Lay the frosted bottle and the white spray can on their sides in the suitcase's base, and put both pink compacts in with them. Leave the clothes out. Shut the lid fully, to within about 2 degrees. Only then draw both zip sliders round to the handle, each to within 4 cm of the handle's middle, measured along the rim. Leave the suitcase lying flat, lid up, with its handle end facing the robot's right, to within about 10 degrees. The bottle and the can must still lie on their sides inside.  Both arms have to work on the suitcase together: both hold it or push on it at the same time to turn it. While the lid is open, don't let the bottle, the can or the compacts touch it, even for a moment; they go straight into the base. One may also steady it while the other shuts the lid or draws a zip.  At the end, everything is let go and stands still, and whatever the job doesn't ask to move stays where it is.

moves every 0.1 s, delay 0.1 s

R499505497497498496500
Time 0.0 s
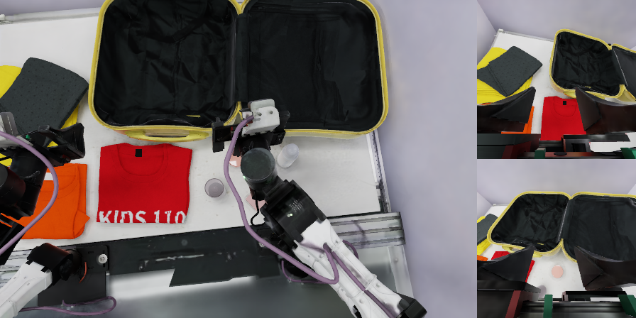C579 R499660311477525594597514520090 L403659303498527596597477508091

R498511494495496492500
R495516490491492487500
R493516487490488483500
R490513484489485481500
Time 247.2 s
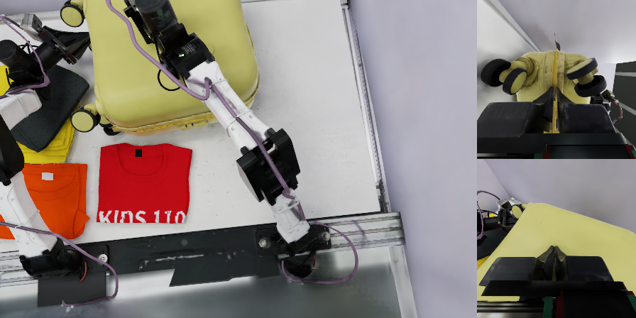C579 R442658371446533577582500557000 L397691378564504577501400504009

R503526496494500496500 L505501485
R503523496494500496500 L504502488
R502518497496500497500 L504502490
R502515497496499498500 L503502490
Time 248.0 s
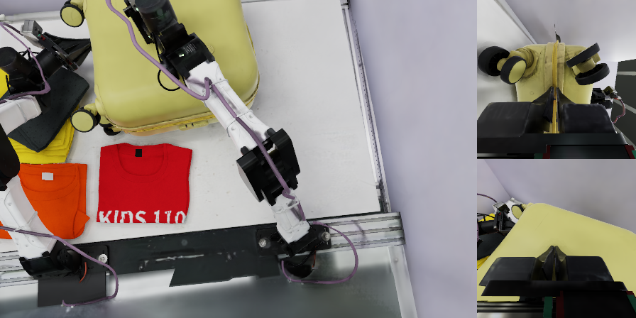C579 R442658371446533577582500557000 L398691374564504577502400504009

R500502500 L503502492
R500503500 L503502492
R501502499 L503502493
R501502499 L503502494
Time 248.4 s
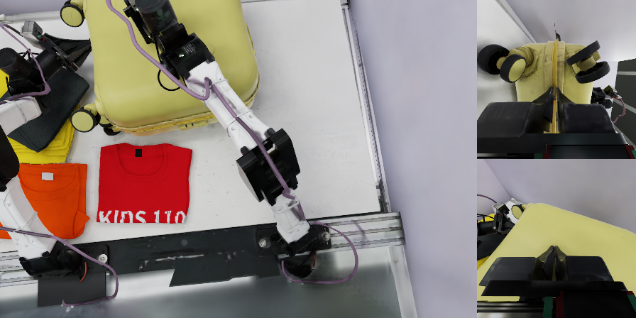C579 R442658372446533578582500557000 L399691373564504577502400504009

R501503499 L503502494
R500503499 L503502494
R501503499 L503502495
R501503499 L503502496
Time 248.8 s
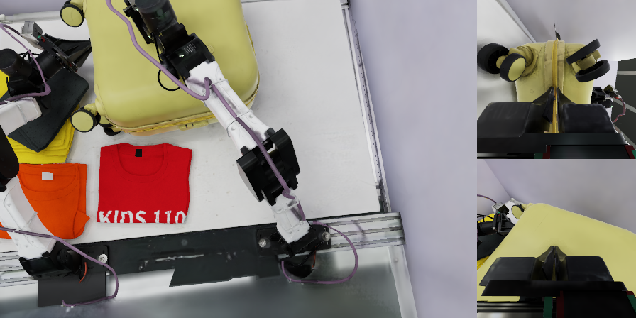C579 R442658372446533578582500557000 L399691373564504577502400503009

R501503499 L502502497
R501503499 L502502497
R501503498 L502502497
R501503498 L502502497
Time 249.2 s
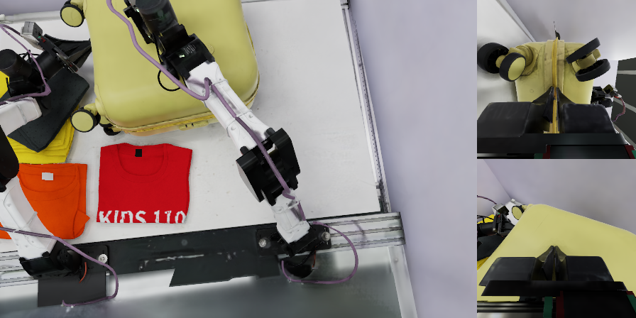C579 R442658372446532578582500557000 L399691372564504577502400503009

R501503498 L502502498
R501503498 L502502498
R501503498 L502502499
R501502498 L502502499
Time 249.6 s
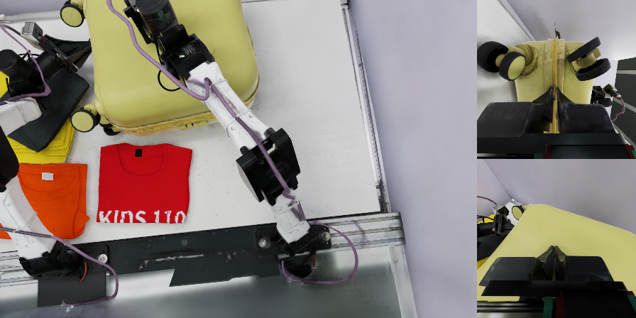C579 R442658372446532578582500557000 L399691372565504576501400504009

R501503498 L501502499
R501503498
R501503498
R501502499
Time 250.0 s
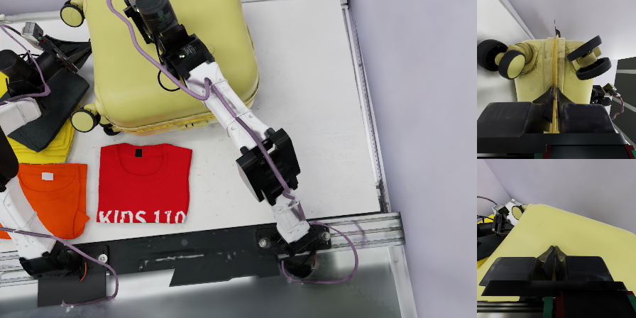C579 R442658372446532578582500557000 L399691371565504576501400504009

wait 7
R503513496495499497500 L502501498
R505526493492499494500 L502500496501500500500
R506534491489499493500 L503500492
R507542490487500491500 L504500489
R507548490486500490500 L504499486
